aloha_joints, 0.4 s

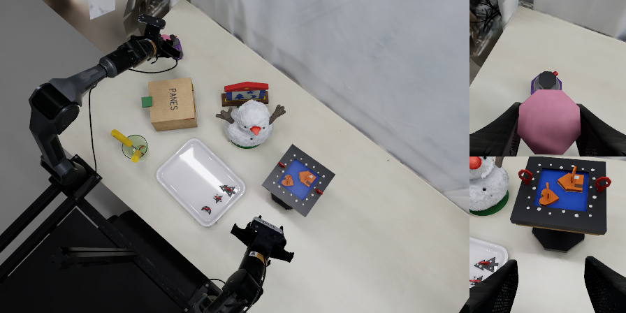R joints -3 57 -42 22 39 -31, 279 -267 252, 68 19 -71, 26 -96 0, 55. L joints 0 111 -81 24 29 -39, 504 364 161, 59 24 -77, 37 -93 0, 42. Camera 170 -243 1273, 18 16 -97, 67 -74 0
[0.001, 1.940, -1.405, 0.426, 0.512, -0.682, 0.42, -0.055, 0.990, -0.741, 0.387, 0.688, -0.541, 0.55]

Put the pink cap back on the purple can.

[0.017, 1.992, -1.478, 0.400, 0.513, -0.647, 0.37, -0.055, 0.990, -0.741, 0.387, 0.688, -0.541, 0.55]
